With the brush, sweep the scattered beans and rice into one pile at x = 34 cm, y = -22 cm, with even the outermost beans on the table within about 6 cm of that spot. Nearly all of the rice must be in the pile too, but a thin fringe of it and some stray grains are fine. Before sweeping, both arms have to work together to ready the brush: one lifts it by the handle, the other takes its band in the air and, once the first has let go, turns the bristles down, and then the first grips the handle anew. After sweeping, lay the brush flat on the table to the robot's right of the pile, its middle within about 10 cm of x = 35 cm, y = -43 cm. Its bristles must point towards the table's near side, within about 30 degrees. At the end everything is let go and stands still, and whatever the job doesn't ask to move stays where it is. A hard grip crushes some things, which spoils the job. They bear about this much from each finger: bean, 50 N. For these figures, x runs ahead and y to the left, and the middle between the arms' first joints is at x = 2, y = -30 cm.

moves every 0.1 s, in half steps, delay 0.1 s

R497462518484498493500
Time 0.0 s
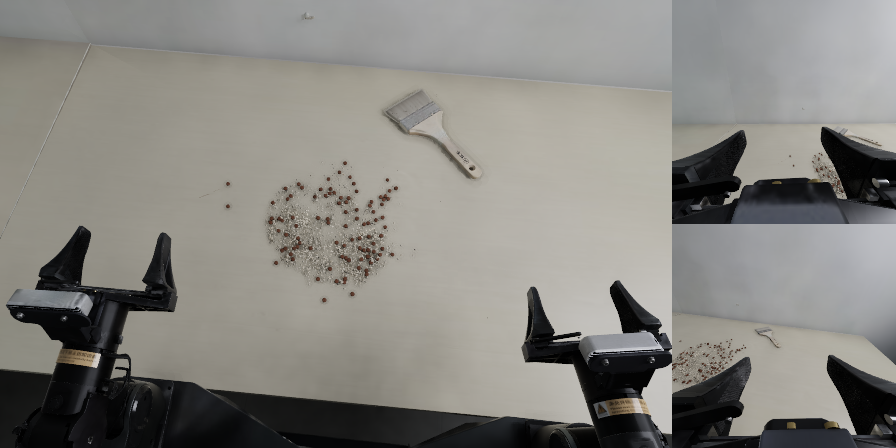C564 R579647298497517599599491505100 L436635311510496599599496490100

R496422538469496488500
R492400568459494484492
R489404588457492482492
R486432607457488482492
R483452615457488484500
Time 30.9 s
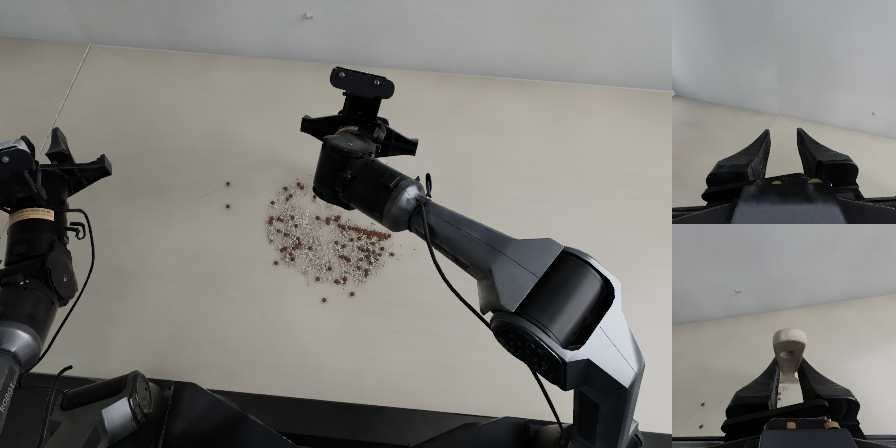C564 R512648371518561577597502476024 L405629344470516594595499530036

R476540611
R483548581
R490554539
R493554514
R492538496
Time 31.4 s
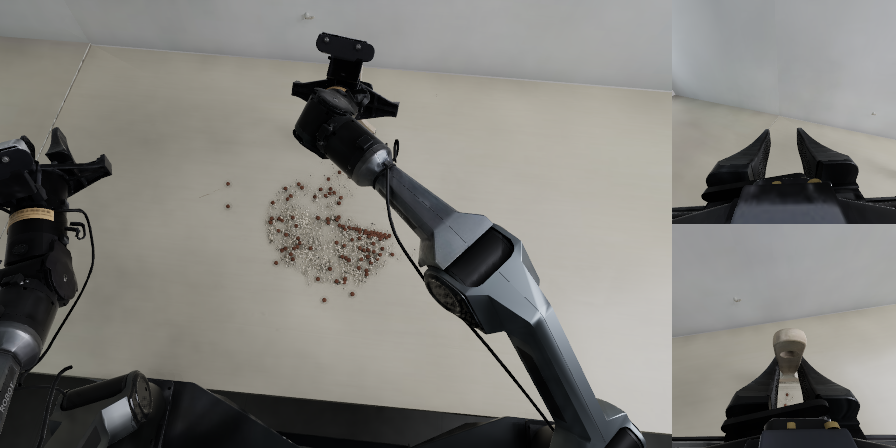C564 R509655387521561576597500474024 L405629344470516594595499530036

R489526487
R484514471
R480508457498496502490
R470510432
R465510414496496502490
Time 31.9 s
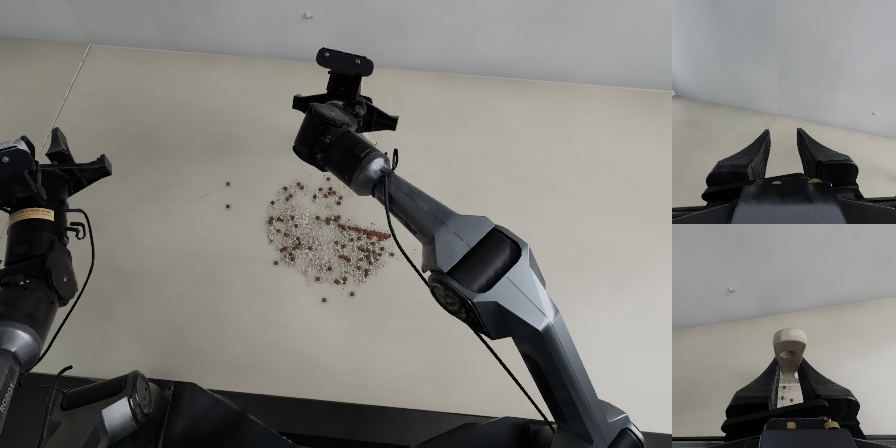C564 R509658380522562575596499473024 L405629344470516594595499530036

R461512402496496504490
R462512398494496504490
R468512396494498502490
R472512396494500502490
R482510425
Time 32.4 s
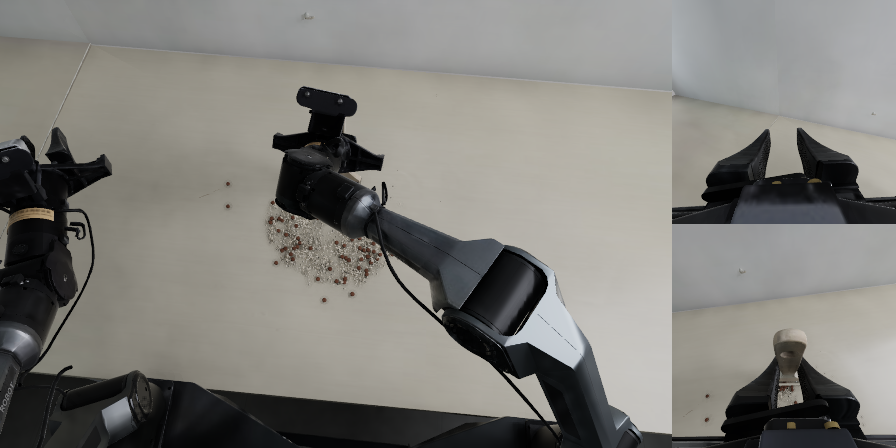C564 R501658360518565574597500476024 L405629344470516594595499530036

R491510453
R499488480
R506468494
R468458536498474500490
R425454578498446500490
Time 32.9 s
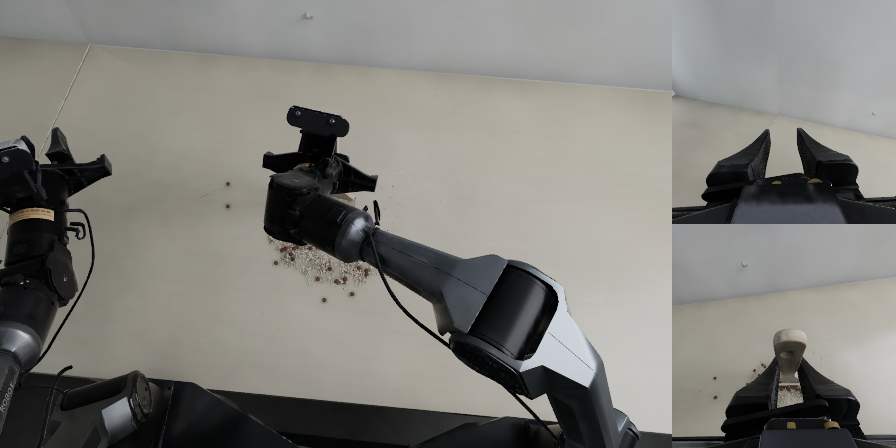C564 R499654355517566573597500477024 L405629344470516594595499530036

R398474608500426498490
R385502620500416496490
R403536595500426496490
R424552570498440496490
R452558533498464498490
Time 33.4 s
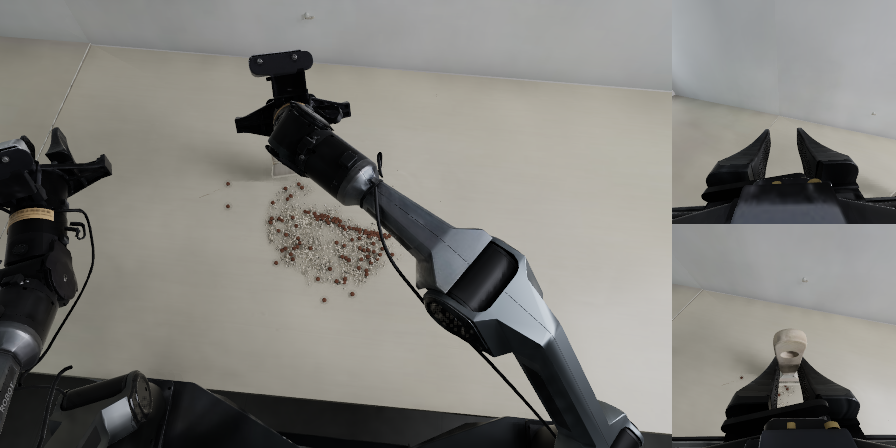C564 R481652375483567572597499524024 L405629344470516594595499530036

R471554510500480500490
R486534493502492502490
R493518486502496504490
R502508468
R507510454
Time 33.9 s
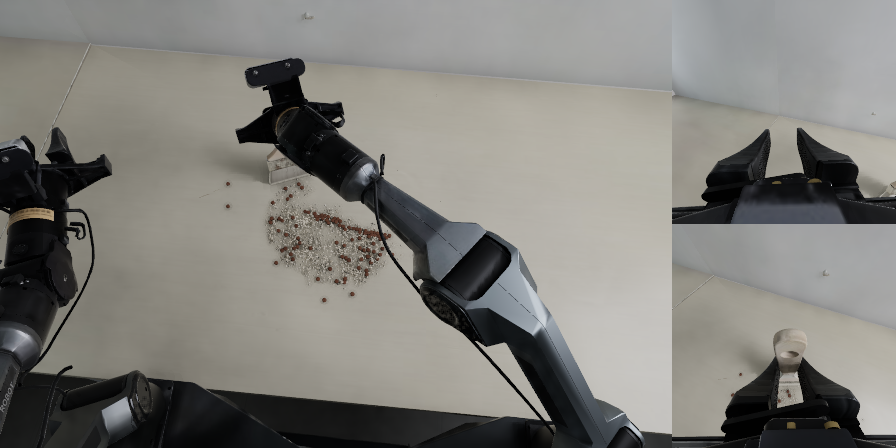C564 R480658375478568570595498531024 L405629344470516594595499530036

R510510436500496502490
R510510426
R512510421498496502490
R514510421
R514510421
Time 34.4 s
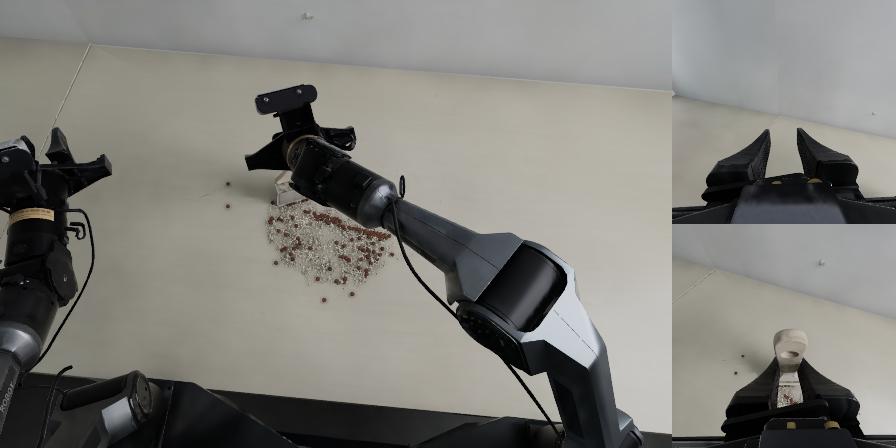C564 R485658361479569570595498531024 L405629344470516594595499531036

R514510421
R509510440
R502508458498496502490
R495486480
R494466492
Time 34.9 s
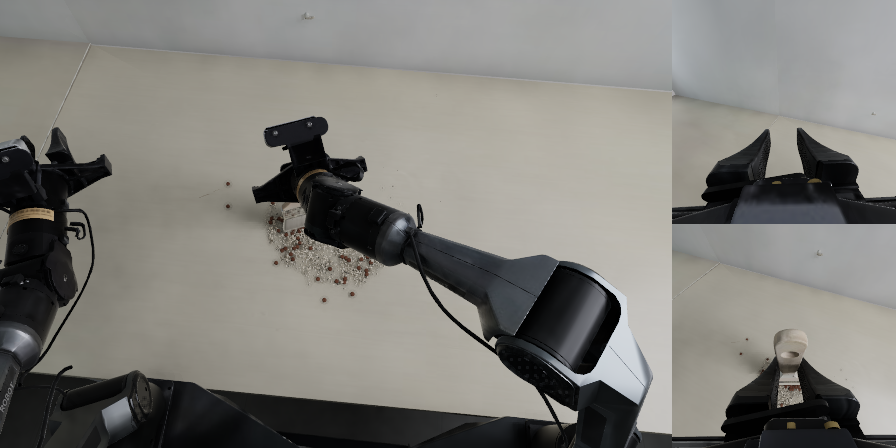C564 R488658350478569569595498532024 L405629344470516594595499531036

R494470496
R494478498
R494492498
R496498498
R496498498
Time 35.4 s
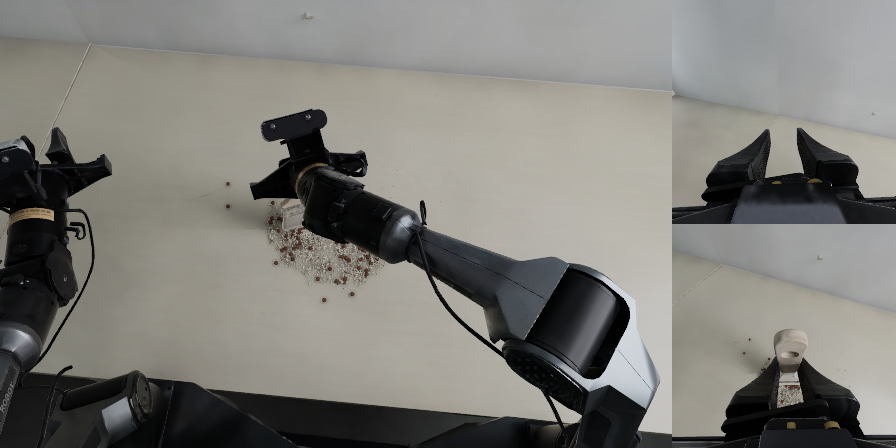C564 R488654350478569569595498532024 L405629344470516594595499531036

R494498498
R496498500
R496498500
R496498500
R496498500
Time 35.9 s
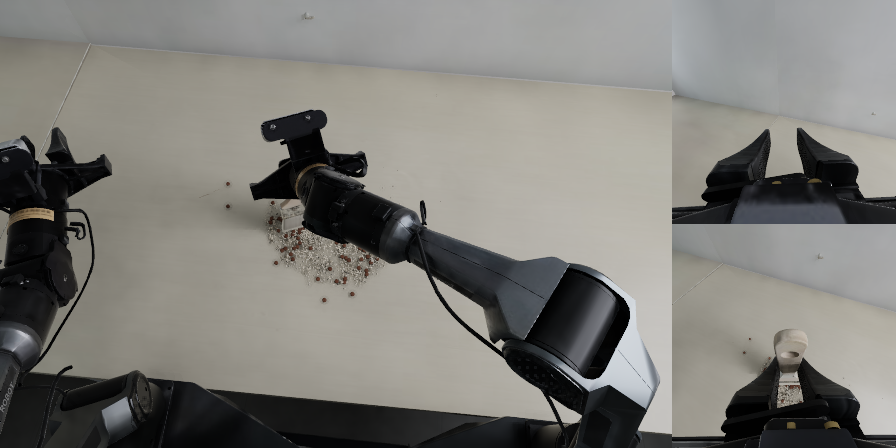C564 R487654350477569568595499533024 L405629344470516594595499531036

R496498500
R496498500
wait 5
R451488517508480506490
R402476537515458511490
R365480550521442513490
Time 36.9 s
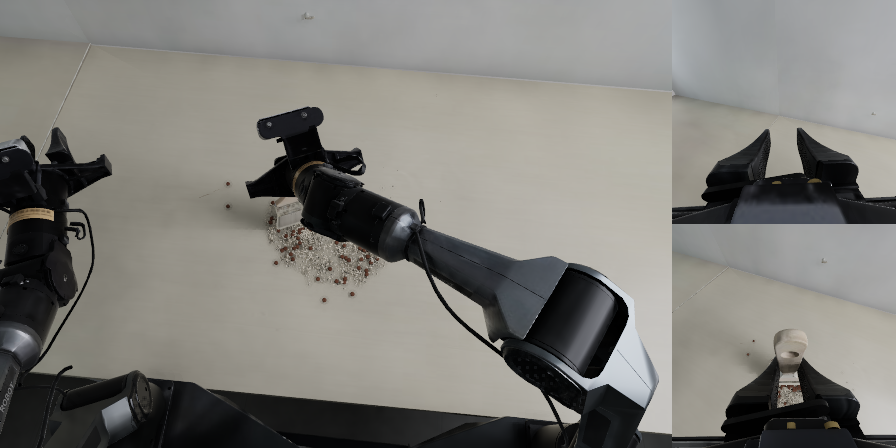C564 R481650352468565569591501541024 L405629344470516594595499531036

R357496556521436511490
R357516556521436511490
R359526556521436511490
R385538544518446509490
R414546531514456507490
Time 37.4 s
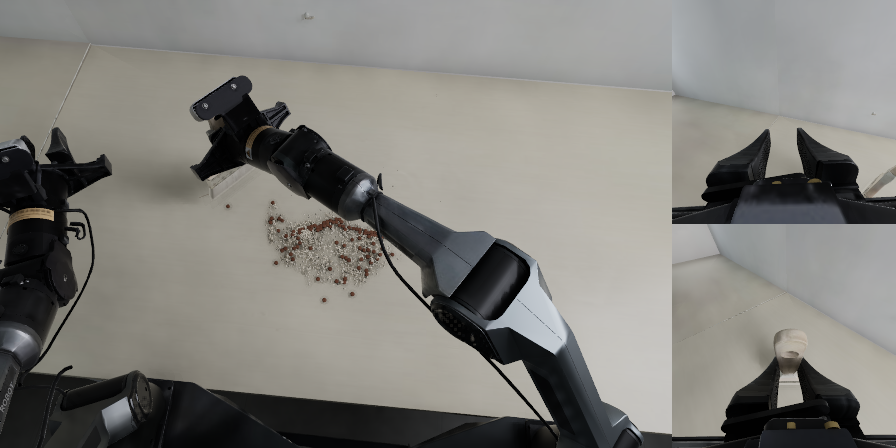C564 R450650363433550555564500577024 L405629344470516594595499531036

R459554514506474500490
R488560505500488498490
R508544498
R516528497496500498490
R531516490496500496490
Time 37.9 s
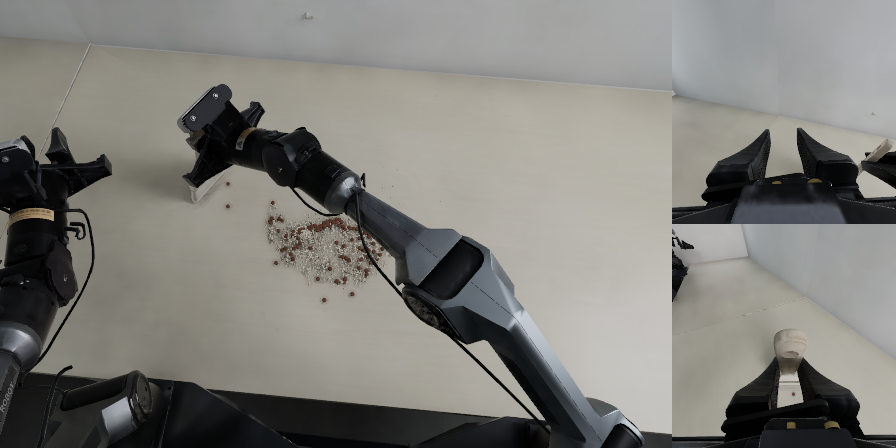C564 R445658364427548548555499584024 L405629344470516594595499531036

R541508484496502494490
R558510473494502492490
R568510466493502490490
R574512462493502490490
R578512460493502488490
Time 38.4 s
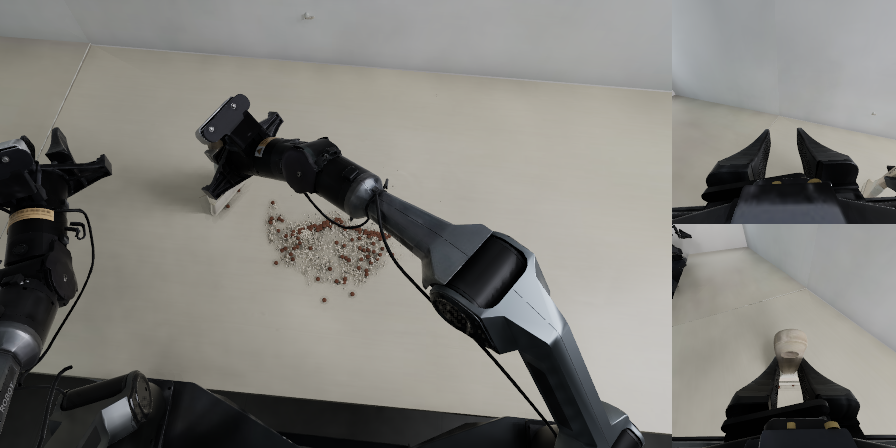C564 R456657357430554546554498584024 L405629344470516594595499531036

R578514458493502488490
R578514458493502488490
R578514458491502487490
R578514458491502487490
R579516456491502487490
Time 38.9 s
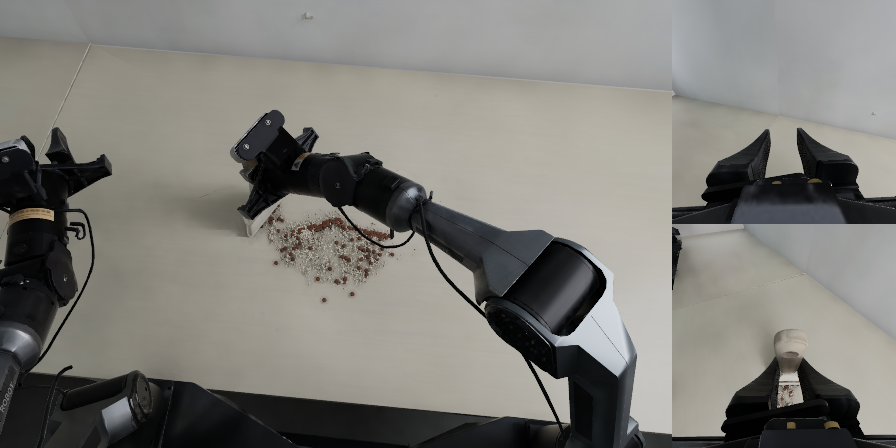C564 R471657348435561544555498584024 L405629344470516594595499531036

R579518452491500487490
R560518463493500490490
R539516476492500494490
R519494489494500496490
R510474493494500498490
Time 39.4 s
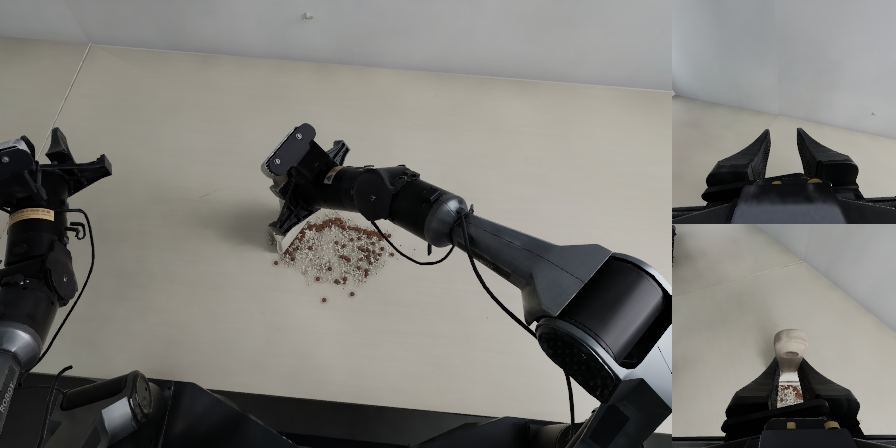C564 R480657342438565543555497584024 L405629344470516594595499531036

R474468472496468496490
R437464452498438496490
R408484433500412494490
R396516422496404494490
R420546431494416492490
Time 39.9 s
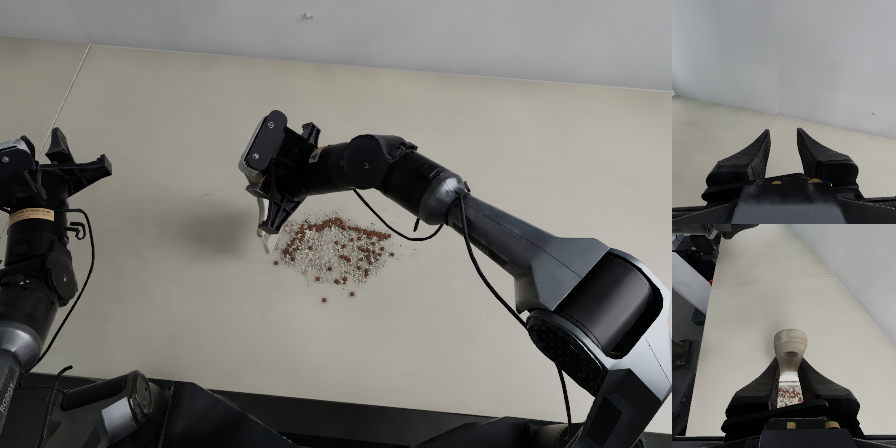C564 R468648335427566518519495598024 L405629344470516594595499531036

R443560443494432492490
R474564462494458494490
R493562478494478496490
R509542488494492498490
R519528491492496498490
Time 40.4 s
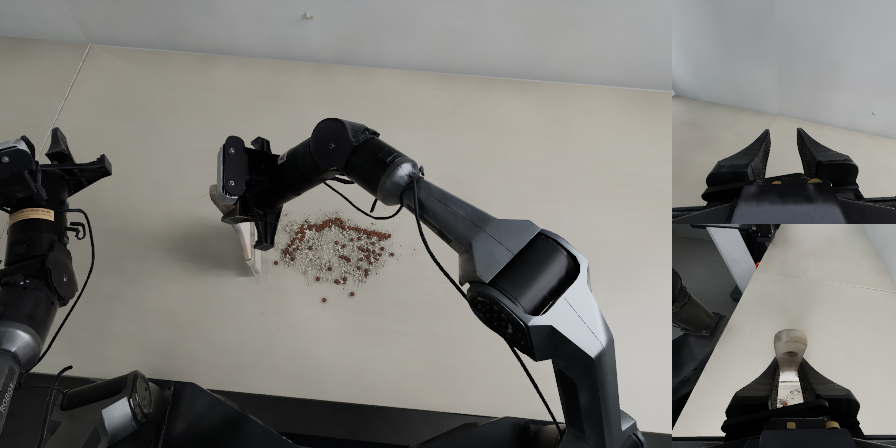C564 R461656329427568496489495599024 L405629344470516594595499531036

R538522498492500498490
R554516503494500500490
R580514505
R598514506
R608514506
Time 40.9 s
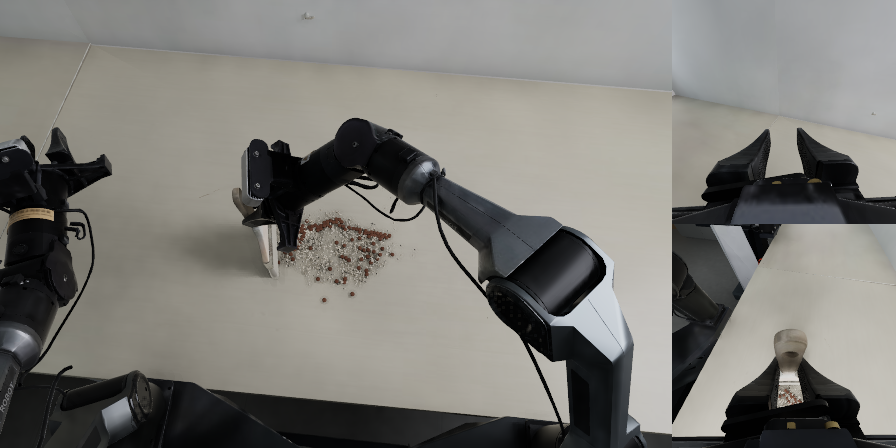C564 R472658330427568495490496599024 L405629344470516594595499531036

R610514504494498498490
R580514499494496498490
R551514491494496498490
R523492485492496500490
R507472484492496500490
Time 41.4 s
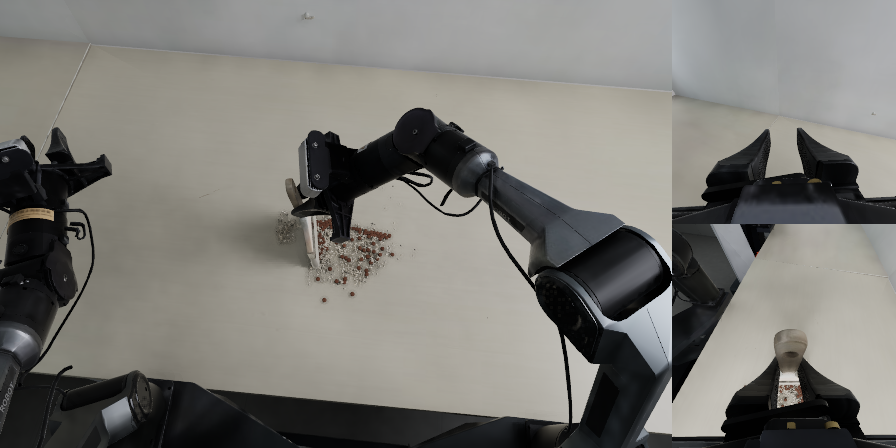C564 R487657333427569497490494599024 L405629344470516594595499531036

R505474486492498500490
R503484490494498500490
R505498490494498500490
R505504490494498500490
R505506490494498500490
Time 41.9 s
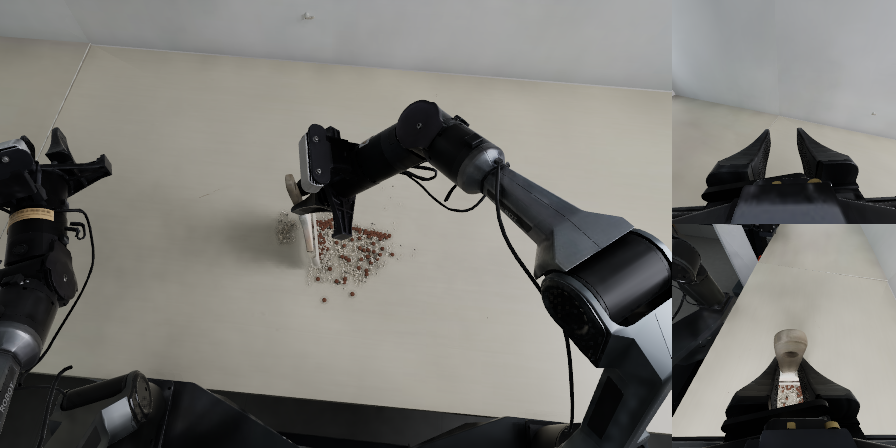C564 R487653332427568496490495599024 L405629344470516594595499531036

R505506490494498500490
R504504492494498500490
R502504494
R500504496
R500504498
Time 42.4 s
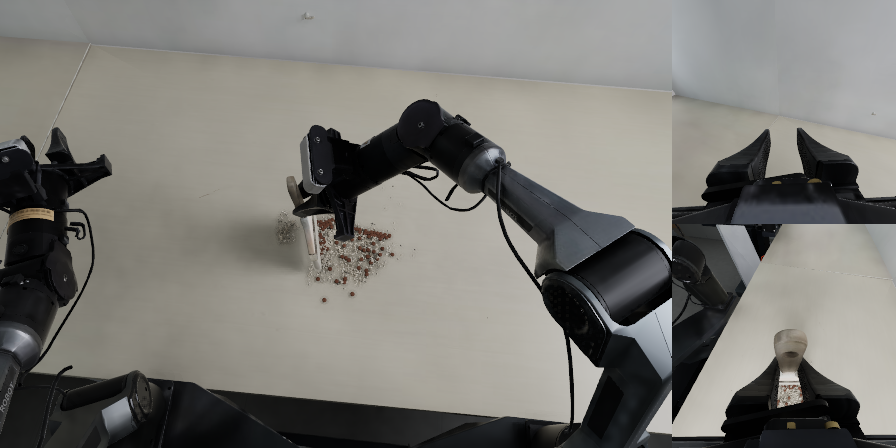C564 R487653331427568494489496599024 L405629344470516594595499531036

R500504500
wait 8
R458490530500518500490
R416478561500536502490
R383478588502550506490
R368484597506554506490
R395506582506546506490
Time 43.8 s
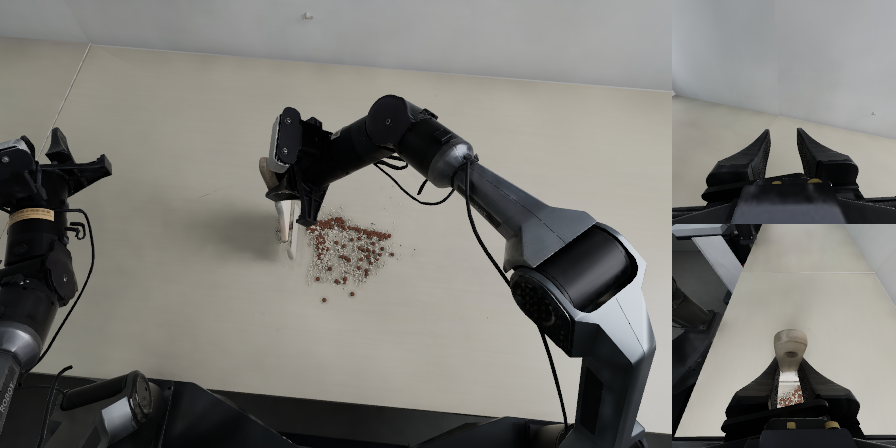C564 R472653341427567508511500599024 L405629344470516594595499531036

R422520564506538504490
R460528538506522502490
R487526525508514502490
R505512514510506503490
R516508507508502500490
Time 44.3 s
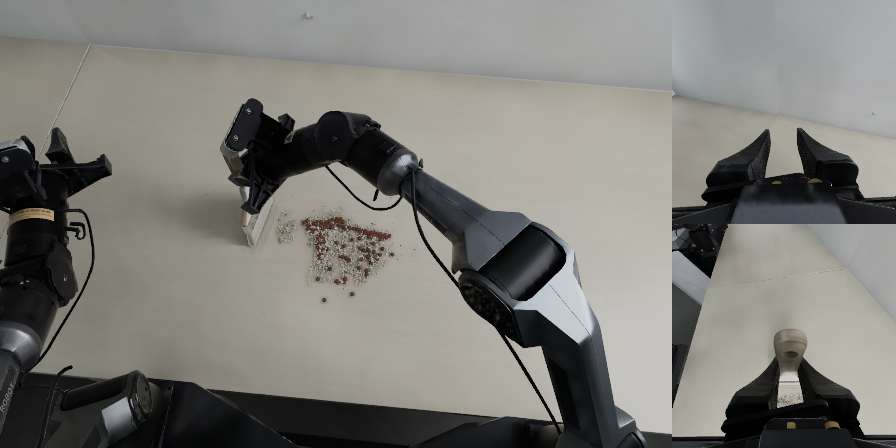C564 R463658348427566520527501596024 L405629344470516594595499531036

R534510498506500498490
R552510495
R573510490
R585510487
R591512485
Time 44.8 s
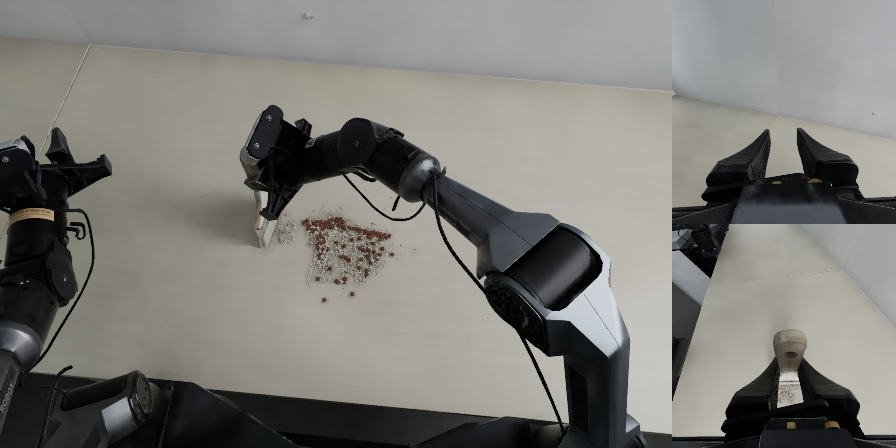C564 R472658345427565520527500596024 L405629344470516594595499531036

R591512483
R569510488
R544510494
R522488499
R510466501
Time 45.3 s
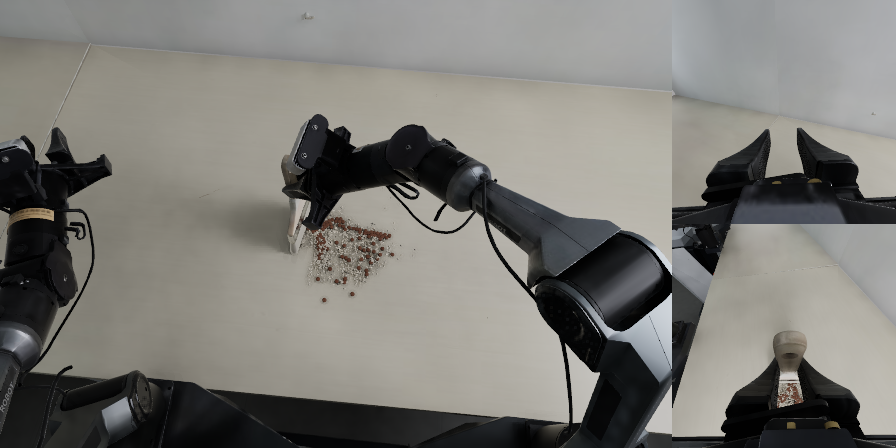C564 R484658342427565521527499596024 L405629344470516594595499531036

R518460473500526492490
R527456449500552492490
R528462435502566494490
R515468451506552500490
R516476465508544500490
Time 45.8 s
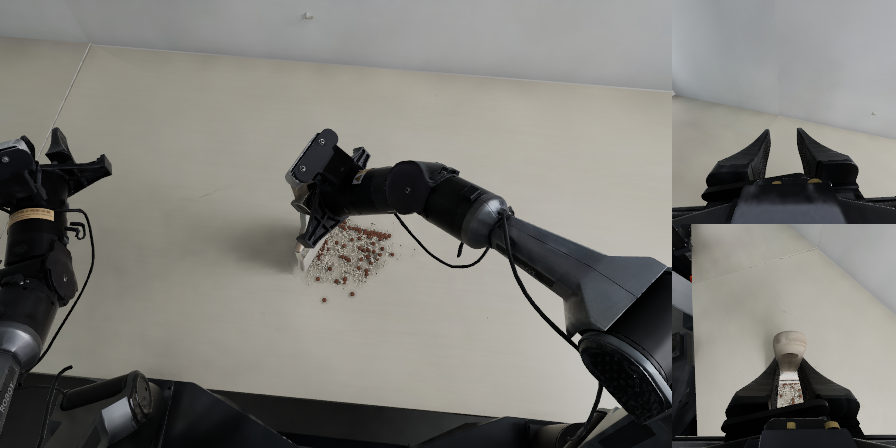C564 R489655331440571537554502584024 L405629344470516594595499531036

R514474473510538503490
R516476467508540502490
R510470465510538505490
R511474455510544505490
R510474463510538505490
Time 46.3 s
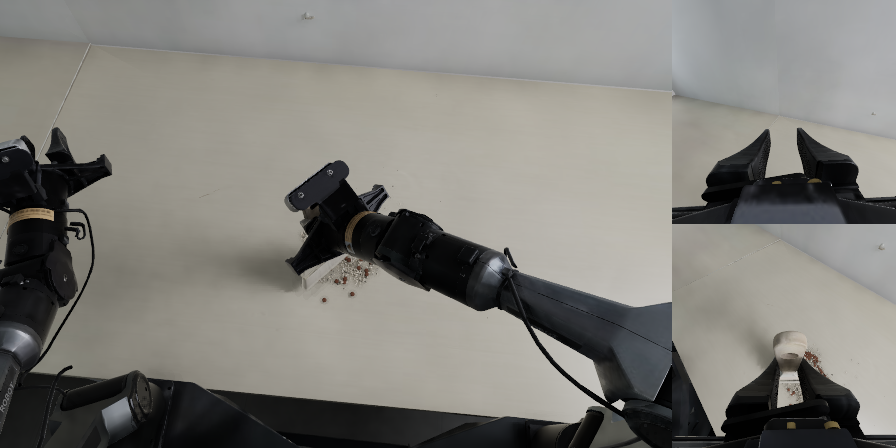C564 R493654324456572553576499565024 L405629344470516594595499531036

R519480449510552507490
R528484435512562507490
R534490424514576507490
R538494422516580505490
R533502442514568503490
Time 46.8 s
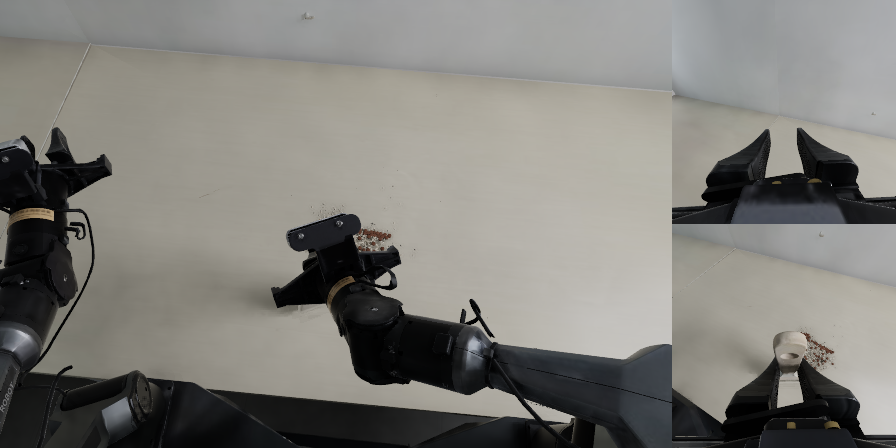C564 R499654309483569570597500524024 L405629344470516594595499531036

R522510459514554503490
R507514484512530505490
R496520500510514505490
R491510512508502502490
R489504517508498500490
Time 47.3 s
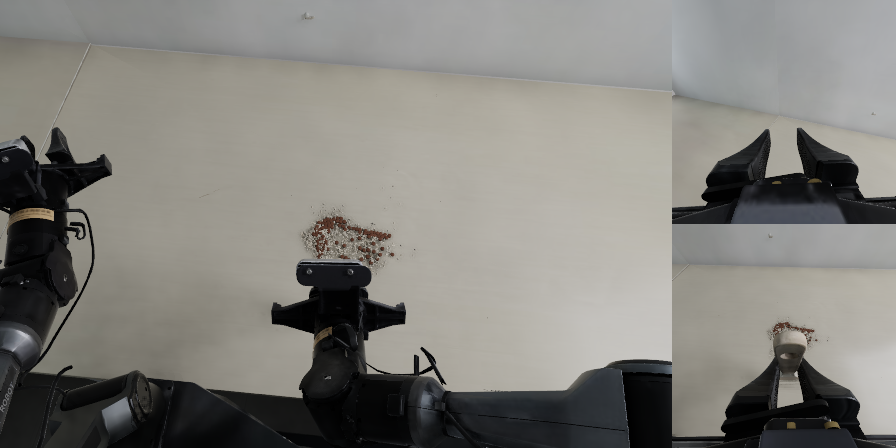C564 R502658304500565576600500500024 L405629344470516594595499531036

R490504531508496500490
R491504546510496501490
R490502566512496501490
R490502580516496499490
R487502587516496499490
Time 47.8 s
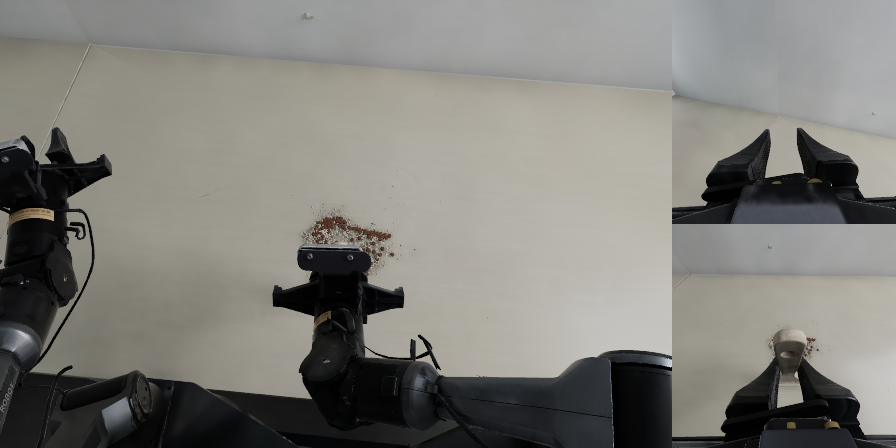C564 R503658313501561579600500499024 L405629344470516594595499531036

R485502589516494499490
R484502567512494501490
R484504543508494500490
R485484519504494500490
R486464505502494500490
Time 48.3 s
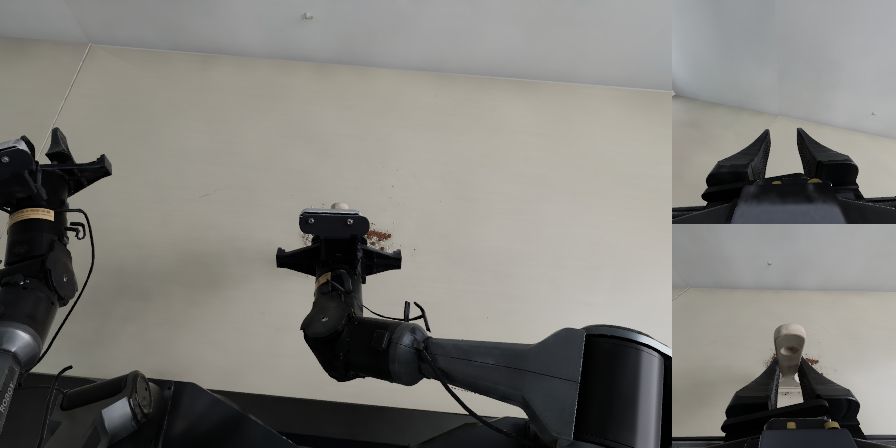C564 R503658325502555583600500498024 L405629344470516594595499531036

R486466503502494500490
R486470503504494500490
R490472503506496502490
R490474503506496502490
R490474503506496502490
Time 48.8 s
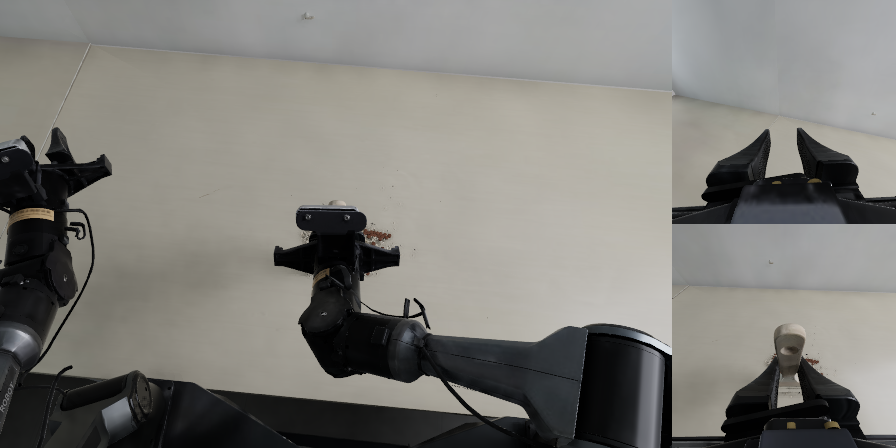C564 R502657324501557582600499499024 L405629344470516594595499531036

R490474503506496502490
R492478504506496502490
R494484502
R496492502
R498496502
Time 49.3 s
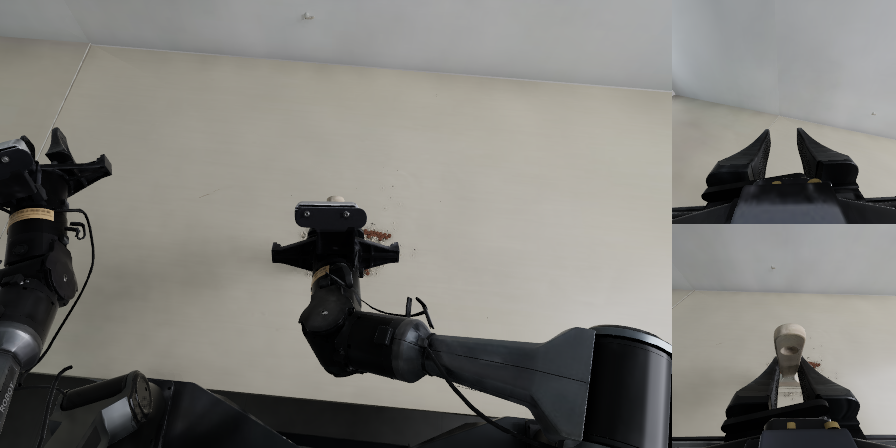C564 R501654325500555584600500501024 L405629344470516594595499531036

hold
hold
hold
R494494472498486500490
R487488443496474500490
R487508443496470498490
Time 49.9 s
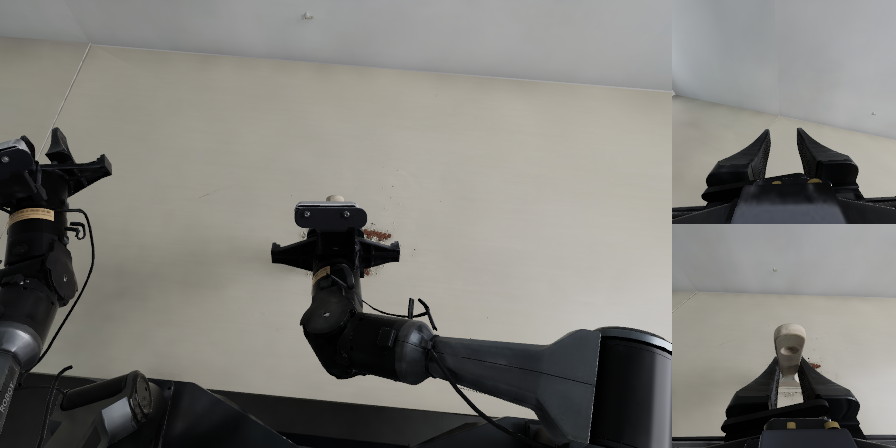C564 R501651322495554584600501505024 L405629344470516594595499531036

R489534455496470498490
R493552480496482498490
R496556494496490500490
R496538506
R497528514
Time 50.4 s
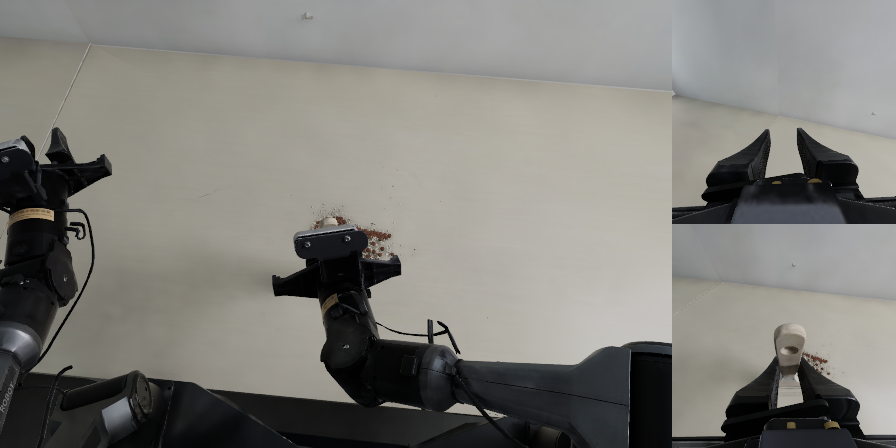C564 R498655317484554582598501518024 L405629344470516594595499531036

R498522530498500496490
R496520544500500496490
R489516555502500498490
R487514559502498498490
R487514545
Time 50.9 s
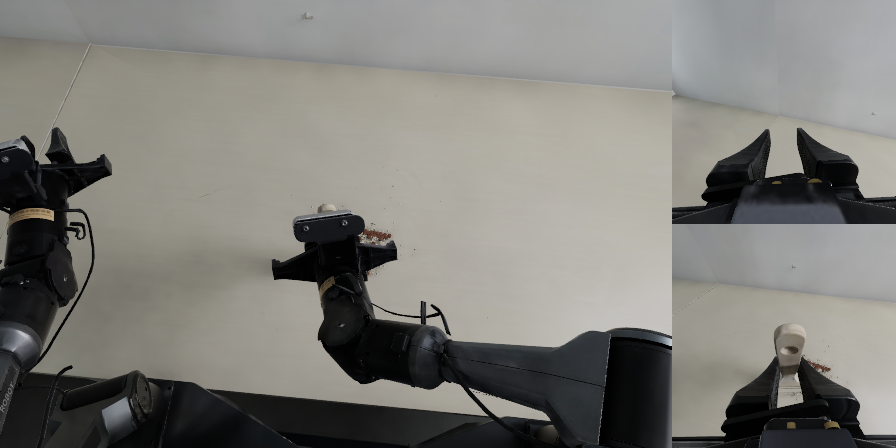C564 R498656326485553584598501517024 L405629344470516594595499531036

R490516531
R495496514
R498476504
R520474501484474493490
R542478502470450490490
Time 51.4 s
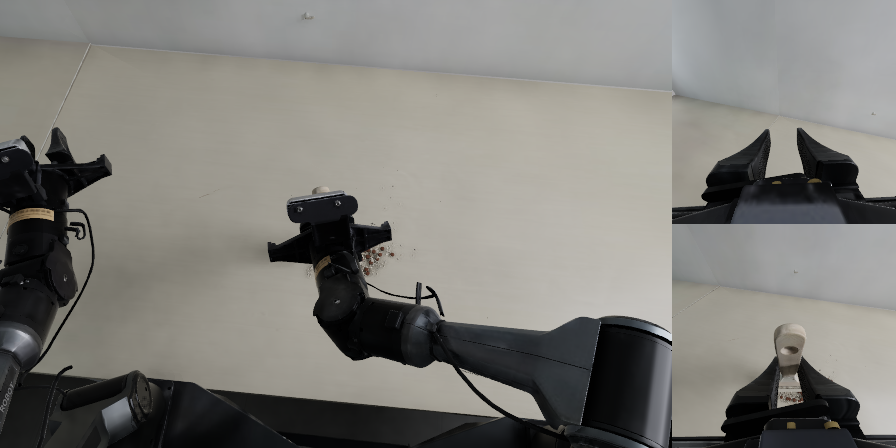C564 R497653330482554583598498522024 L405629344470516594595499531036

R556494505467438484490
R542506500477448489490
R532516494481456489490
R526510495484458493490
R528510496486458493490
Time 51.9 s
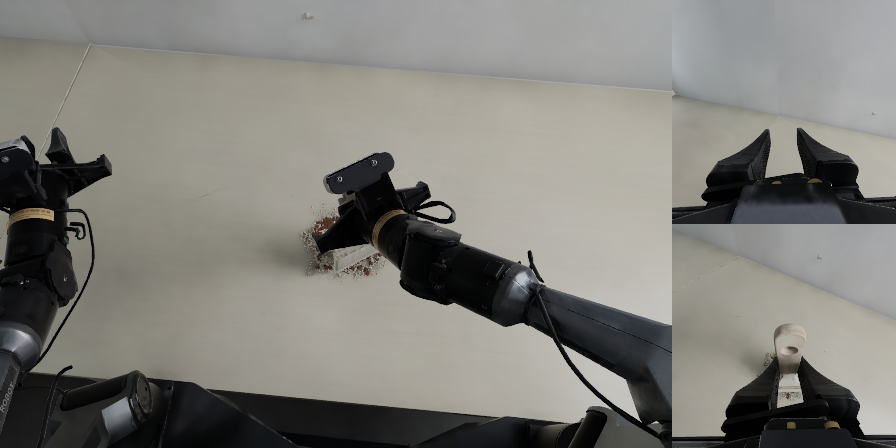C564 R508651332465569563585494553024 L405629344470516594595499531036

R532502500492456498490
R536506502492456498490
R534500506496454500490
R542504506498450502490
R534500504502456506490
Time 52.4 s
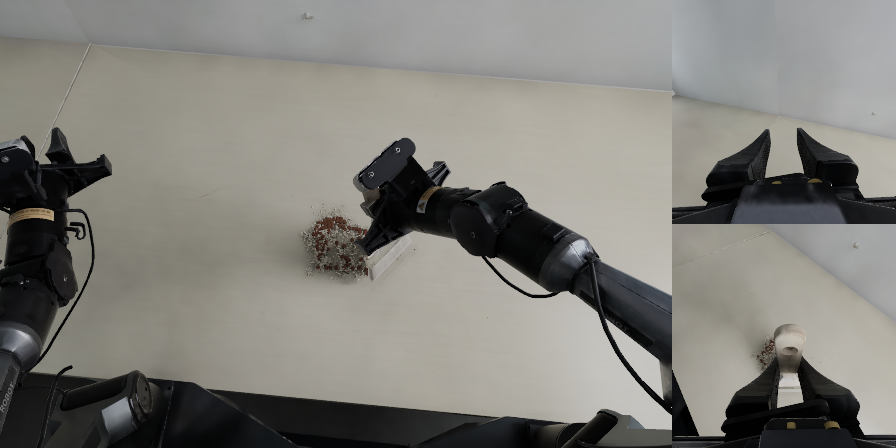C564 R517652332452575544563495577024 L405629344470516594595499531036

R544498508505444510490
R554508507505434518490
R564518508505420524490
R546522507503432526490
R530522504503444526490
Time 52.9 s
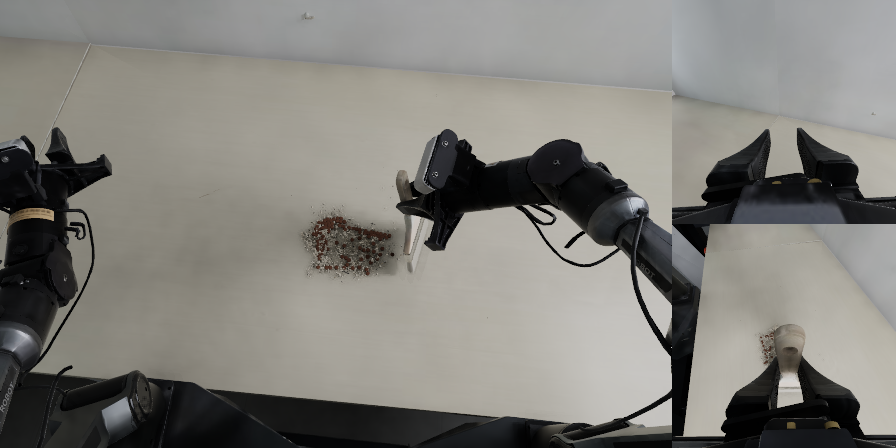C564 R529654334430569518522497597024 L405629344470516594595499531036

R510528503501470518490
R496534504499486514490
R486524507497498510490
R480512507498504508490
R466510506496504508490
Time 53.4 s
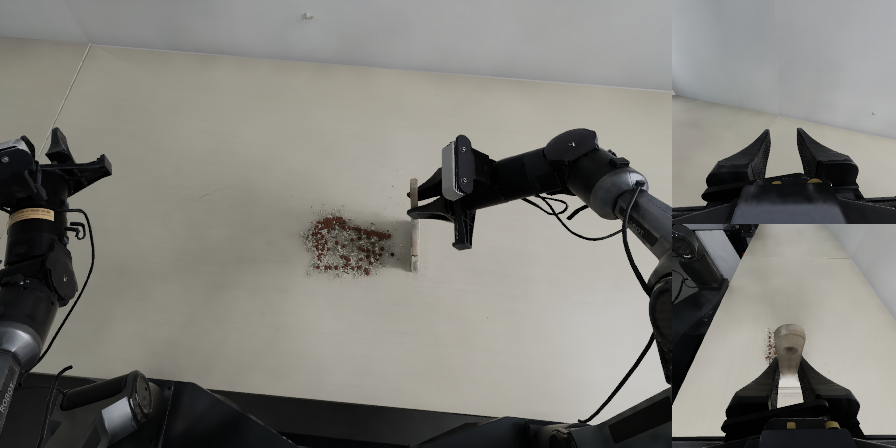C564 R530658334423564508507496600024 L405629344470516594595499531036

R454510507495504510490
R435508510495506512490
R425508516497506514490
R417508517497506514490
R417508519497508514490
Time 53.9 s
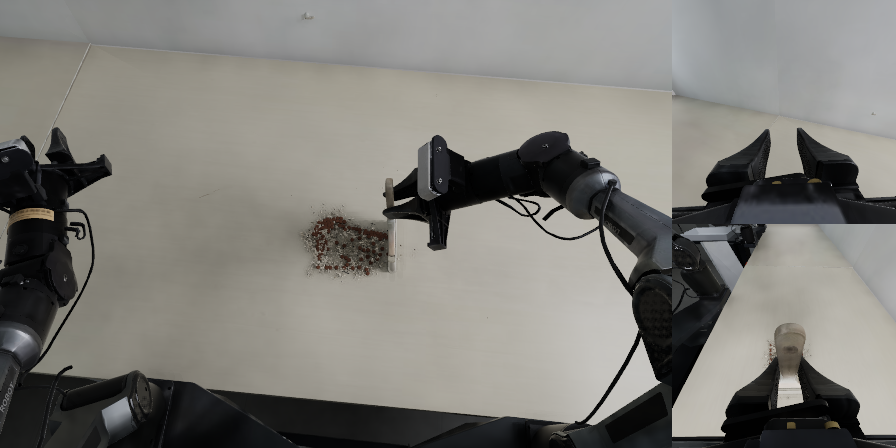C564 R517658334419559507506497600024 L405629344470516594595499531036

R415508519497508514490
R417508521497508512490
R439508519497506510490
R461510516498506506490
R483490513496506504490
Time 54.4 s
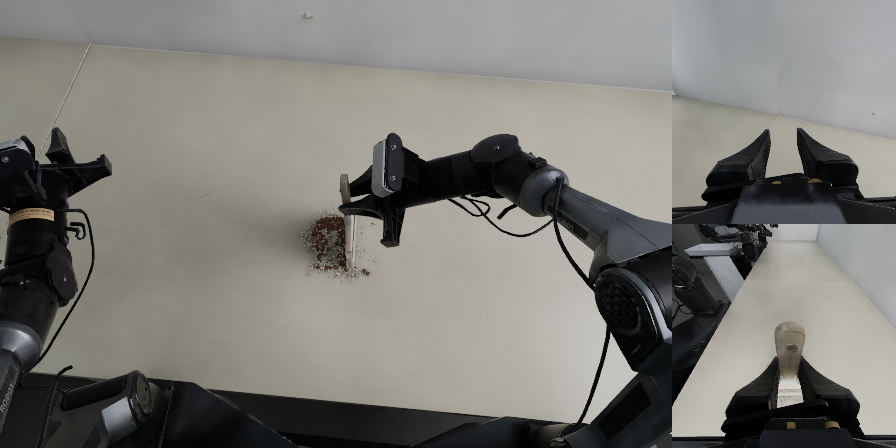C564 R503657335416554507506496600024 L405629344470516594595499531036

R495470512496508502490
R499474512496508502490
R500482506496506502490
R498492504498504504490
R498496504
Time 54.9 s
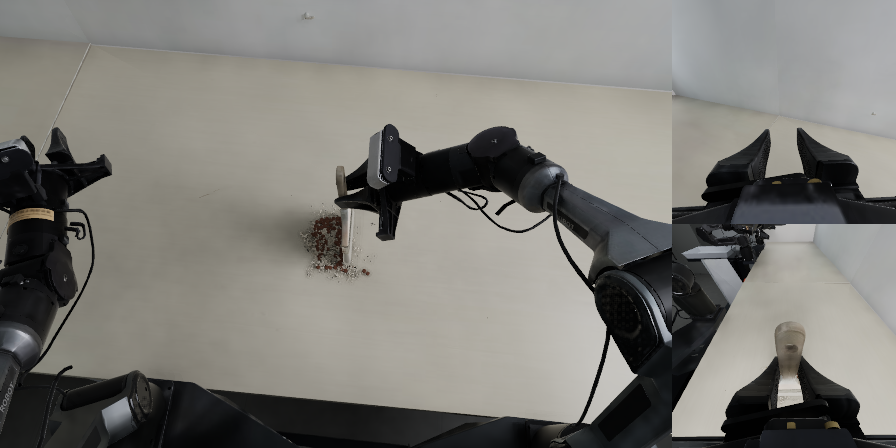C564 R503654336416554508508497600024 L405629344470516594595499531036

R498496504
R498496504496504504490
R498496504
R498496502
hold
hold
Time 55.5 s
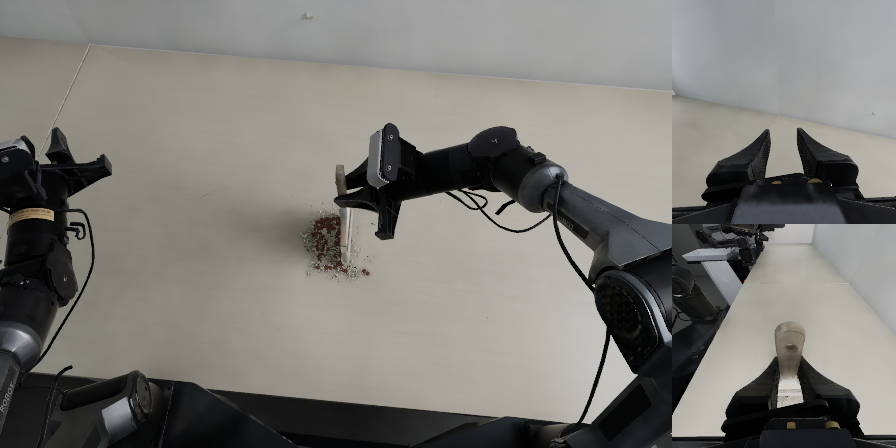C564 R502654336416553509509498600024 L405629344470516594595499531036

hold
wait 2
R513496481496524492490
R524492461493546486490
R537498452489566479490
R543506450489574477490
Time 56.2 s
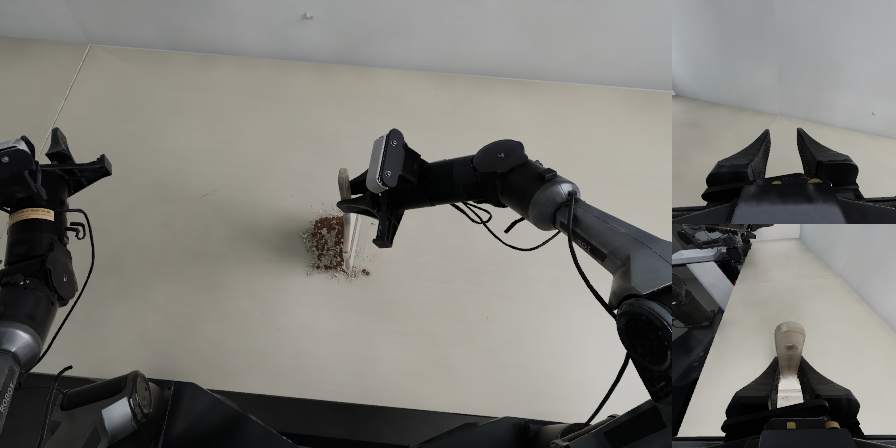C564 R505651331421558522528501596024 L405629343470516594595499531036

R549520453489576475490
R546528461491566475490
R537522476497552482490
R527522489501542486490
R520522495503538490490
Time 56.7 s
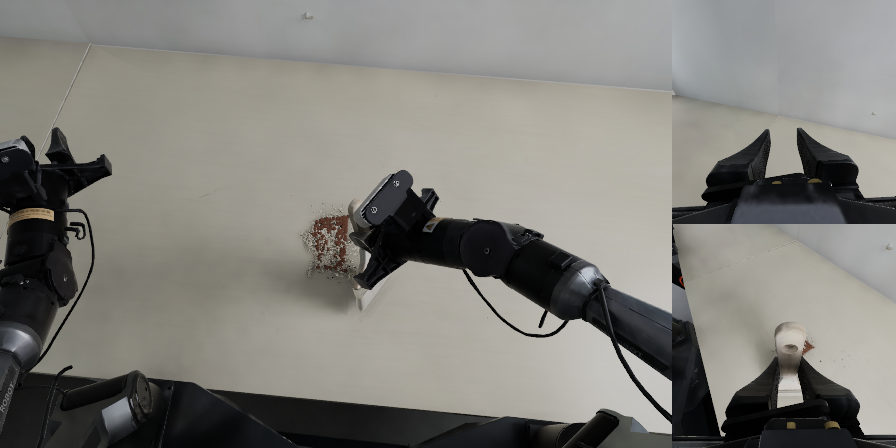C564 R511656321445571544564502576024 L405629343470516594595499531036

R510528505504526494490
R502532508506512498490
R491520516508502500490
R485512519506498500490
R472504530506498500490
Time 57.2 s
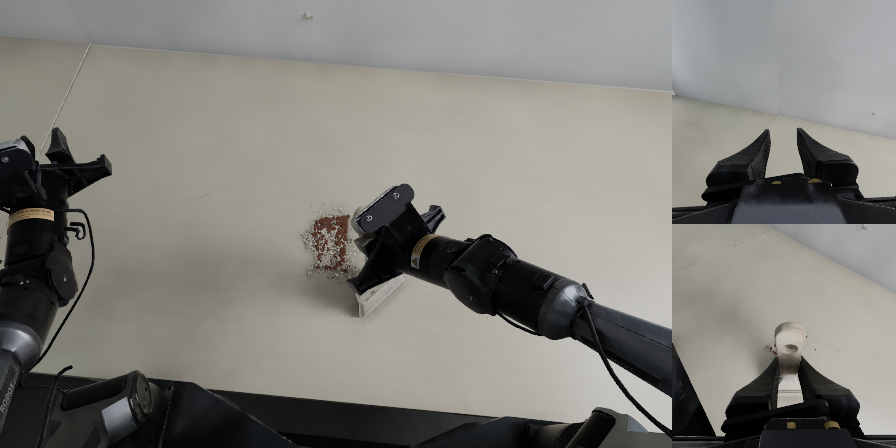C564 R512660321453573550573500568024 L405629343470516594595499531036

R462502540506498500490
R447500557508498502490
R436498569508498502490
R428498576508496502490
R425498578508496502490
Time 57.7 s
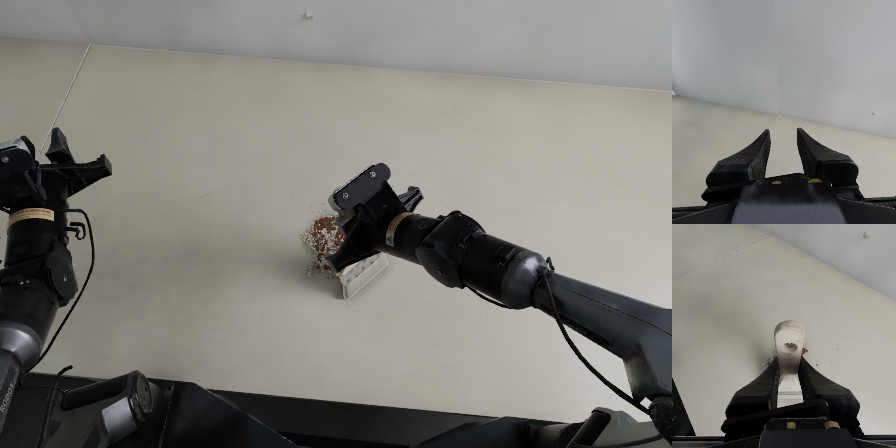C564 R503660332452571552574500568024 L405629343470516594595499531036

R445500557508496502490
R466500536506498500490
R485482515
R494462506
R497464488504508498490
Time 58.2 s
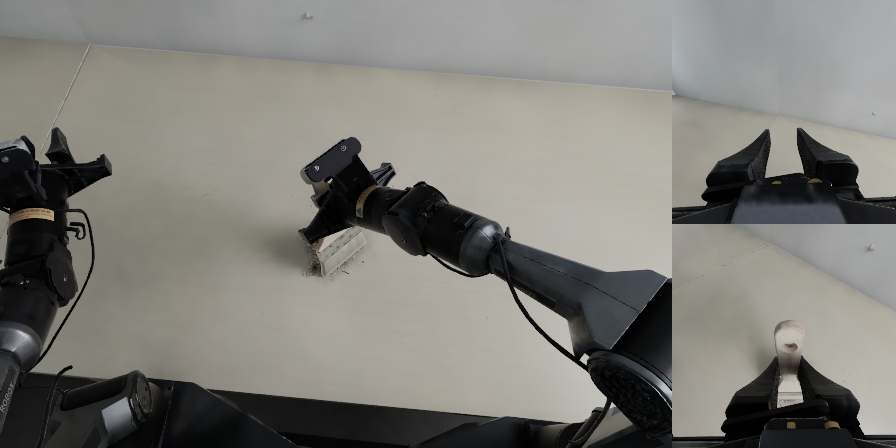C564 R496659339452571552574500568024 L405629343470516594595499531036

R495460478510522503490
R494466466510534503490
R496468468514536505490
R501480450514550505490
R504488436516564505490
